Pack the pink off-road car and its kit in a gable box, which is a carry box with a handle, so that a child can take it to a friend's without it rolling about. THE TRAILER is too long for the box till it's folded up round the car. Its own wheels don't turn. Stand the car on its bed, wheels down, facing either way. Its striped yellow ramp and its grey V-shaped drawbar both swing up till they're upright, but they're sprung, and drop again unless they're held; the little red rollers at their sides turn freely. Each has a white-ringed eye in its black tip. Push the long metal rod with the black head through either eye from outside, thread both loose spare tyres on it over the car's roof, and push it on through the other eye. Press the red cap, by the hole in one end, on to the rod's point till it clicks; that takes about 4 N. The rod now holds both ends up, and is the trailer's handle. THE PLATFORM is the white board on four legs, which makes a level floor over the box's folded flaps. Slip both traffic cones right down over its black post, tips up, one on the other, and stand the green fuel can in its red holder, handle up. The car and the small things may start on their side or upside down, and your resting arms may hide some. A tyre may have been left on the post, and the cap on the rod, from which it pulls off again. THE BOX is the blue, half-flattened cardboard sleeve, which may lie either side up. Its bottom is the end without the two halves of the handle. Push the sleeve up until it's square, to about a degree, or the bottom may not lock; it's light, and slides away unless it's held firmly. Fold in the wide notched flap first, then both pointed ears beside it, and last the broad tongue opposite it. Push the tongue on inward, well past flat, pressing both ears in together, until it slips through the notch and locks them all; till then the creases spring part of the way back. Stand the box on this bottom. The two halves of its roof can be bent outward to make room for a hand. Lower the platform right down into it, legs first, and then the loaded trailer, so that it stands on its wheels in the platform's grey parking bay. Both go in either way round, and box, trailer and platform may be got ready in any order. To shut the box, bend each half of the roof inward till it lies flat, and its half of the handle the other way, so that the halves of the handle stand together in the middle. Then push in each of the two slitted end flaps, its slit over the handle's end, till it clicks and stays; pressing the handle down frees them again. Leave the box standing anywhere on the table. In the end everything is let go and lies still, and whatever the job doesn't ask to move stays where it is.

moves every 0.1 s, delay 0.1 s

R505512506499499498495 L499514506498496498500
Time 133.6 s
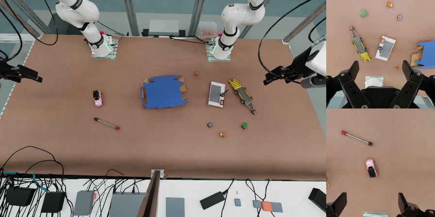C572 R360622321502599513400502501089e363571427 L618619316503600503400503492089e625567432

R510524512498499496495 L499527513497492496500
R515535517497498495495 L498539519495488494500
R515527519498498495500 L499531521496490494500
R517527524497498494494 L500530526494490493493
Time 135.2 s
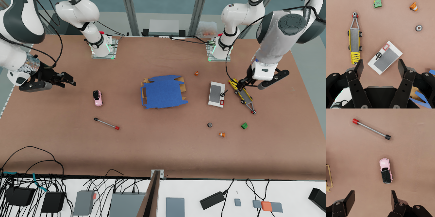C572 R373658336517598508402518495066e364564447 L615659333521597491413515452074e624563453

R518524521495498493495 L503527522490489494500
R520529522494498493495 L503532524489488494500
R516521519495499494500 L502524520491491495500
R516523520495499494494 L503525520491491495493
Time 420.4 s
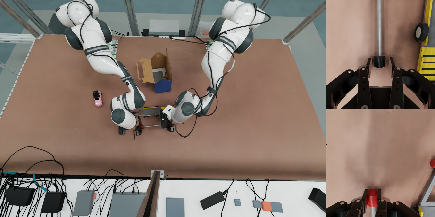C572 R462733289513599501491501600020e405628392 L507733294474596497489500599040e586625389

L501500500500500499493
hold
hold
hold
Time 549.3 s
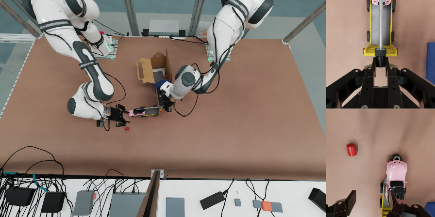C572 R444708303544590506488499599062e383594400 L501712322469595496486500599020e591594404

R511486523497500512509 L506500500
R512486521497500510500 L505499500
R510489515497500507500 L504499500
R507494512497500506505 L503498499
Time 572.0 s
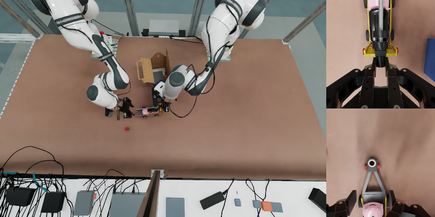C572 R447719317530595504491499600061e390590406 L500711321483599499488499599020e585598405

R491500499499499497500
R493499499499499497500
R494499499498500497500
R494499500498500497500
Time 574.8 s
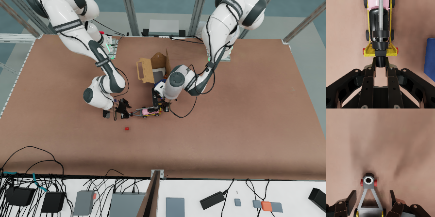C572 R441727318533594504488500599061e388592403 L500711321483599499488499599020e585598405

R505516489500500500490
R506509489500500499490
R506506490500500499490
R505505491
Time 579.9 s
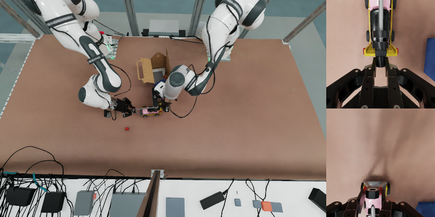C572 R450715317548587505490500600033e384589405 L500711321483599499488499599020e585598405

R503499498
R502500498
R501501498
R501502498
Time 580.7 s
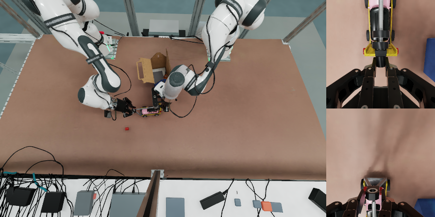C572 R451714317550586506489500599033e383589404 L500711322483599499488499599020e585598405

R500503499
R500502499
R500502499
R500502499
R500502499
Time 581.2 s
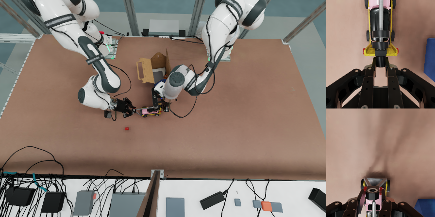C572 R451714317550586506489500599033e383590404 L500711321483599499488499599020e585598405

hold
hold
hold
hold
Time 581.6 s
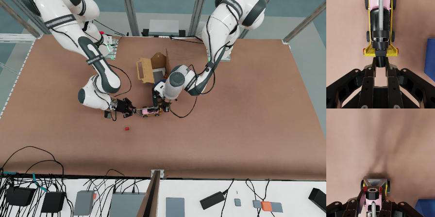C572 R451714317550586506489500599033e383590404 L500710321483598499488499599020e585598405

hold
L500501500500500501490
L501501500500500502490
L501501501500500503490
L502502501500500504490
L503502502500501504490
L504501502500501505490
L504501503501501504490
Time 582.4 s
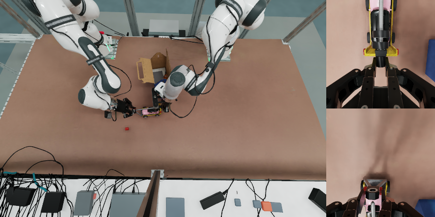C572 R451714316550586506489500599033e384590404 L500711321482598497488500599020e585598405

L504501503501501504490
L504500504501501503490
L504500504501501503490
L504500504501501503490
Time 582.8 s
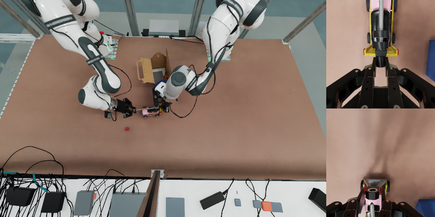C572 R451714316550586506489500599033e384590404 L500711320481598497488501599020e586597405

L504500504
L503500504
L501500504
L499500503
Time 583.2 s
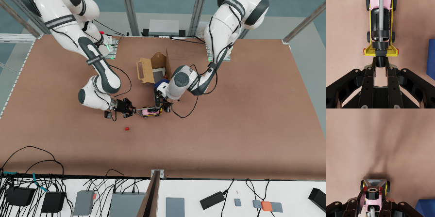C572 R451714316550586506489500599032e384590404 L501711320478597497488500599020e587596405

L498500503
L498500503
L498500503
L498500503
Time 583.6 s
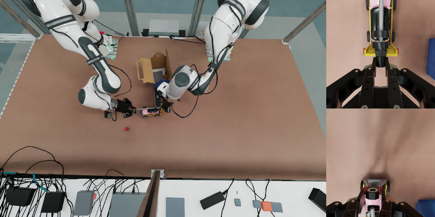C572 R451714316550586506489500599032e384590404 L502711321478597497488500599020e588596405

L498500503
L498500502
L498500502
L499500502
hold
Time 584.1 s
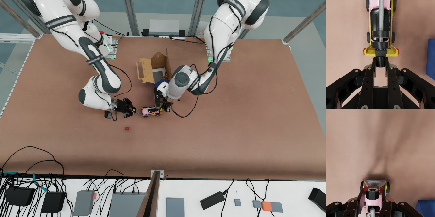C572 R451715317550587506488500599032e384590404 L501711321478597498488500599020e588596405

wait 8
R503497500
R506495501500501499490
R509494501
R510494502
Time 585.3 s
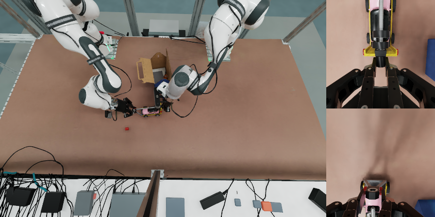C572 R452714317550587506489500599032e384590404 L501711321478597498488500599020e587596405

R510495501
R509495501500502498490
R508497500
R507497500
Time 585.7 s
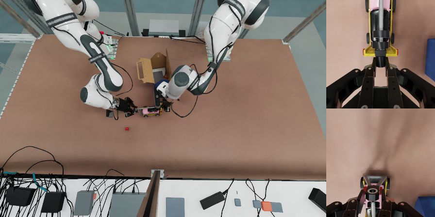C572 R454713318550587506489500599032e385590405 L501711322478597498488499599020e587596405

R507497500
R507497500
R508497500
R509497500500501497490
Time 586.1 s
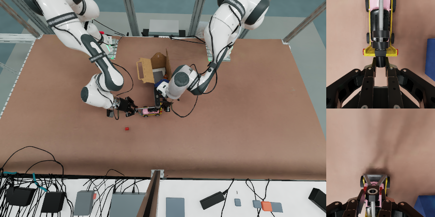C572 R455713318550587505489500599032e385589405 L501711322478598498488499599020e587596405

R509497500500501497490
R510497500500501497490
R509498500500501497490
R509498499500501497490
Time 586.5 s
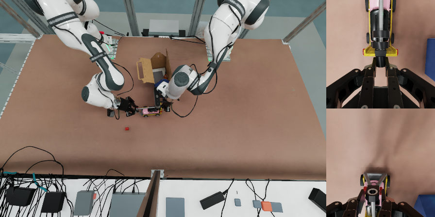C572 R456712318550587505489500599032e385589405 L501711322478598498488499599020e587596405

R508498499500501497490
R507498499500501497490
R507498499500501497490
R507498499500501497490
R506499499500501497490
R504499499
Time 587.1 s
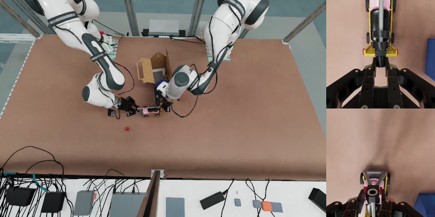C572 R458712318550586505490500599032e385589405 L501711322478598498489499599020e587596405

R501500498
R500501498
R500501498
R500501498
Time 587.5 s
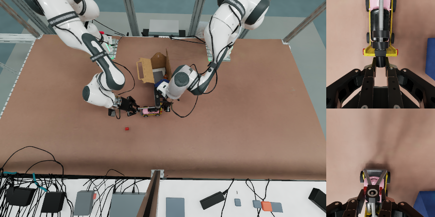C572 R458712318552586505490500600032e385589405 L501711321478598498489500599020e587596405

R500501497
R500501497
R500501497
R500501498
R500501498
R500501498
R500501498
R500501498
R500501498
R500501498
R500501498
R502501498 L499500499
R504500499500501499490 L498500499
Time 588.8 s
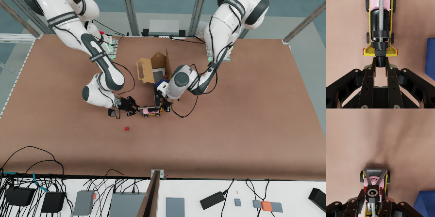C572 R458712318552585505490500600032e385589405 L501711321478598498489499599020e587596405

R506500500 L498500499
R509500500 L497500499500500501490
R511500501 L496500499
R513500501500502498490 L496500499500500502490
R515500502 L495500499
R517500502 L493500499
R516500503 L491500499
R515500503 L490500500
R515500504 L490500500
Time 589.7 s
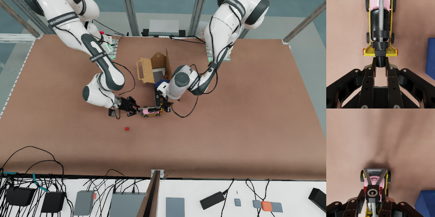C572 R459712318553585504491501600033e385589405 L502711321478598498488499599020e588596405

R515500504 L490500500
R515500504 L490500500
R515500504 L490500500
R515500504 L490500500
R515500504 L490500500
R515500504 L490500500
R515500504 L490500500
R515500504 L490500500
R515500504 L490500500
R515500504 L490500500
R515500504 L490500500
R515500504 L490500500
R515500504 L490500500
R515500504 L490500500
R515500504 L490500500
R515500504 L490500500
R515500504 L490500500
R511500503 L492500500
R507500503 L495500500
R507500503 L495500500
R504500502500500500490 L497501500500500501490
R501500502 L499501500
R500499502 L500501500500500500490
R500499502 L501501500
R500499502 L503501501
R500499502 L504501501
R500499502 L506501501
R499499502 L507501501
R499499502 L508501501
R499499502 L508501501
R499499502 L508501501
R499499502 L508501501
R499499502 L508501501
R499499502 L508501501
R499499502 L508501501
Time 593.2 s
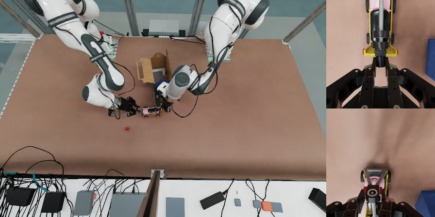C572 R459712317553585504491501600033e385589405 L501711321478597498488500599020e588596405

R499499502 L508500501
R499499502 L508500501
R498499502 L507500501
R498500502 L505500501
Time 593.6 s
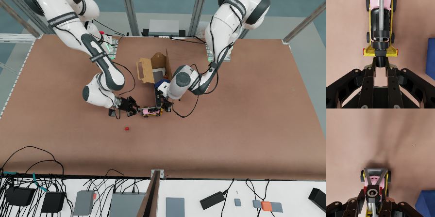C572 R459712318553585503491501600033e385589405 L502711321477597498487500599020e588595405

R498500502 L503500501
R498500502
R498499502
R499499502
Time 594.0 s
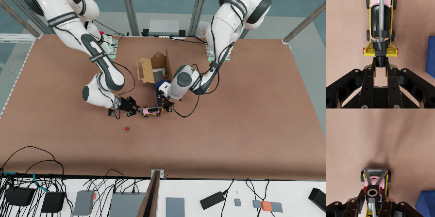C572 R459712317553585503491501600033e385589405 L504711321478597498487499599020e589595405

R500499502
R501499502
R501499502
R501499502
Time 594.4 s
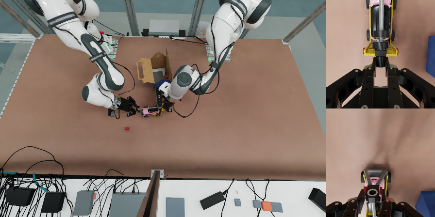C572 R458712318553585503492501600033e385589405 L504711321478597498488499599020e589595405

R501499502
R501499502
R501499501
R501499501
R502499500
R501499500
R503498501
R505498501
R506498501
R507499501501500500490
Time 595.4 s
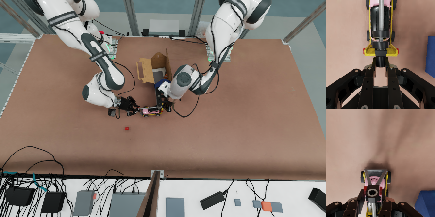C572 R459711318553585503491501600033e385589405 L503711322478597498488499599020e589595405

R507499500
R508498500 L501500498
R509498499 L501500497
R510499499501500499490 L501500497
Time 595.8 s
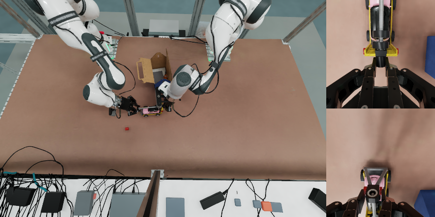C572 R460711319553585504491501600033e385589405 L503711322478597498488499599020e589595405

R510499499 L501500497
R511500499 L501500497
R511500499 L501500497
R510500499 L501500497
R510500499 L501500497
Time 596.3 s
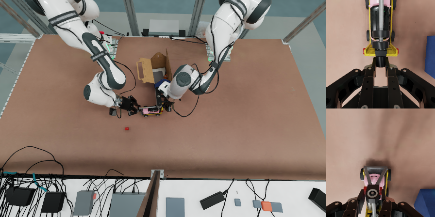C572 R461711319553585504491501600033e386589406 L503711322478597498488499599020e589595405

R509500498 L501500497
R509500498 L501500497
R509500498 L501499497
R508501499 L500499497
R507502499 L499499498
R506502500 L498499499
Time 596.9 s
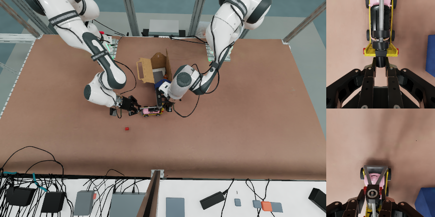C572 R461710318553585503491501600033e386589406 L504711322478598498488499599020e589595405

R505502500 L497499499
R504502501 L496499500
R503502500 L496499500
R498502500 L497499500
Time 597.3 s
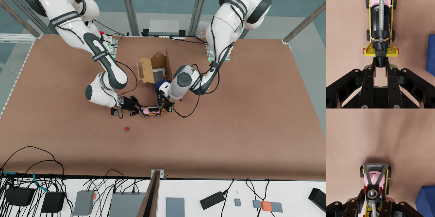C572 R464710319554584504491501600033e386590405 L504711321478598498488499599020e589595405

R494502499 L498499499
R493501499
R493501499
R494501499
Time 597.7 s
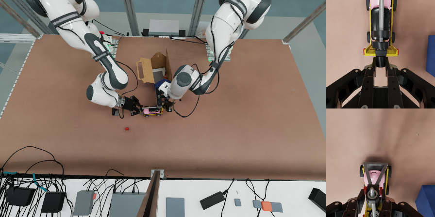C572 R464711319554584504491501600033e387590405 L504711321478598498489500599020e588595405

R495501499
R496500499
R497500500
R498500500
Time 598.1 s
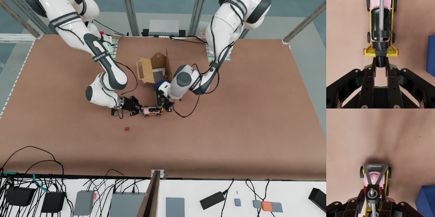C572 R463711319554584505491500600033e386590405 L504711321478597498489500599020e588595405

R498500500
R498500500
hold
hold
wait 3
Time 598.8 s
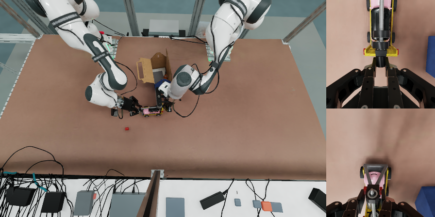C572 R463711318554584505491500600033e386590405 L503711321478597498488500599020e588595405

L498501500
L497501500
L496501500
L494501500
L493501500
L492501500
L491501500
L491501500
L493501501
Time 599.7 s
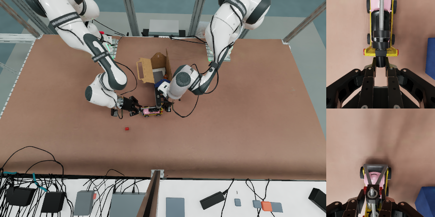C572 R463711318554584505491500600033e386590405 L502711321477597498488500599020e588595405

L494501501
L494501501
L495501501
L495501501
L495502501
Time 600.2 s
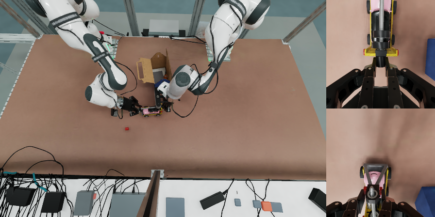C572 R463711318554584505491500600033e386590405 L502711321477597498488499599020e588596405

L497502501
L499502501
L499502500
L500502500
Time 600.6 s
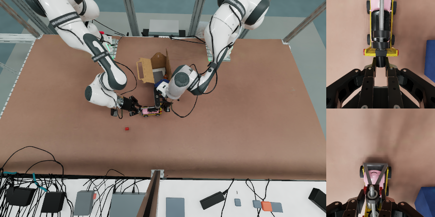C572 R463711319554584505491500600033e386590405 L501710321477597498488499599020e587596405

L500502500
L500502500
hold
hold
hold
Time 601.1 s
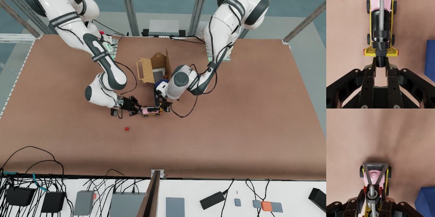C572 R462711319553584505491500600033e386590405 L501711321478597498488499599020e587596405

hold
hold
hold
hold
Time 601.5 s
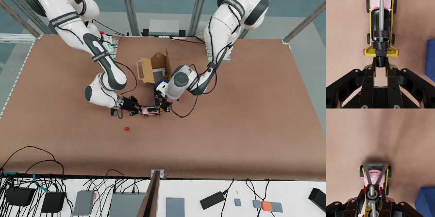C572 R462711319554584504491501600033e386590405 L501711321478598498488499599020e587596405

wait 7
R500500499 L499500500500500502490
hold
R499500499
R498500499
R497500499
R496500499
R495500499
R494500499
R494500499
R494500499
R494500499
R494500500
R494500500
R495500500
R496500500
R497500500 L502499501
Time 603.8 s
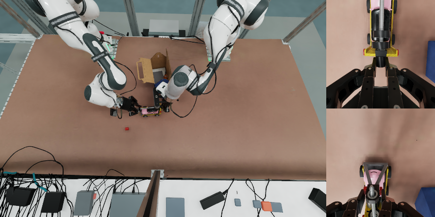C572 R462711318553584504491501600032e386590405 L500711321477597497488500599020e587597405

R498500501 L503499502
R498500501 L503499502
R498500501 L504499502
L504499502
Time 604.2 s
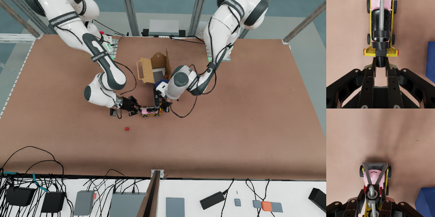C572 R461711318553584504491500600032e386590405 L500711321477597497488500599020e587597404

L504499502
R498500500500500499514 L504499502
R498501500501500499508 L504499502
R499500501501500499508 L504499502
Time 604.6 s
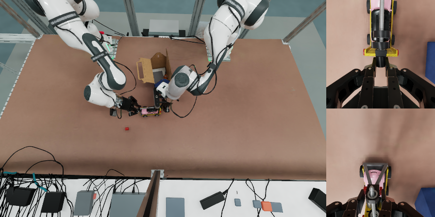C572 R461711318553584504491501600032e386589405 L500711321476597498488499599020e587597404

R500500500501500499505 L504499501
R501498497 L504500502
R502499497 L504499502
R502499497 L504499502
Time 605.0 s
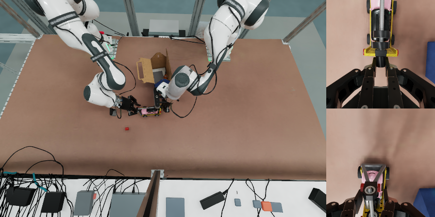C572 R461711319553584505491500600040e385589405 L500711321476597498488499599020e587597404

R501499497 L503499502
R501499497 L503500502
R501499497 L502500502
R501499497
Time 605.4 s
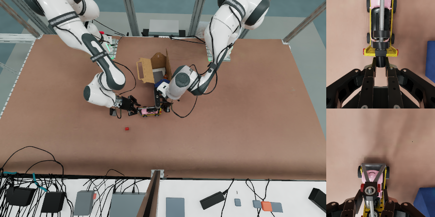C572 R461711319554584505491500600040e385589405 L500711321476597498488499599020e588596404

R501499497
R502499497499500500508
R502499497499500500508
R502500498499500500508
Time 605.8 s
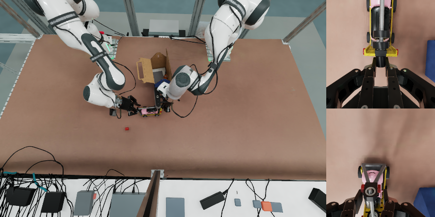C572 R461711319554584505491500600040e385589405 L501711321476597498488499599020e588596404

R501500498
hold
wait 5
R501501499500500500509
R501501499500500500509
